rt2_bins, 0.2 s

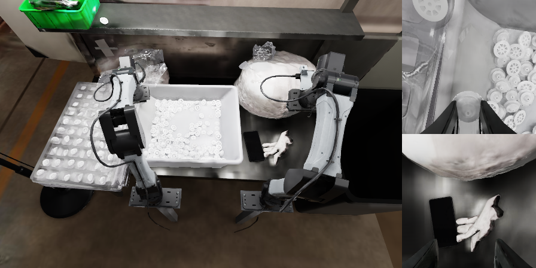R 275 -280 306, 44 0 -90, -1 -100 -1, 46. L 400 326 142, 32 5 -94, 18 -98 1, 20. Camera -178 38 901, 48 1 -88, 4 -100 0

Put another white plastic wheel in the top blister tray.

0 128 128 128 128 128 128 135 126 147 130 128 131 121 214
